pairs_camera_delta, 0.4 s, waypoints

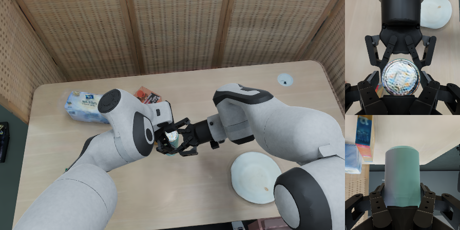R -9 100 960, -91 32 25, 19 87 -45, 54. L -10 76 919, 43 34 84, 18 87 -45, 70. Camera 1079, -2 -45 -89

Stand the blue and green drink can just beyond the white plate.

R: position x=+120 y=-25 z=+22 rotation rx=+0.1 ry=-0.4 rz=+0.1 grip=-40 | L: position x=-128 y=+33 z=+4 rotation rx=-0.5 ry=-1.4 rz=+4.2 grip=+15
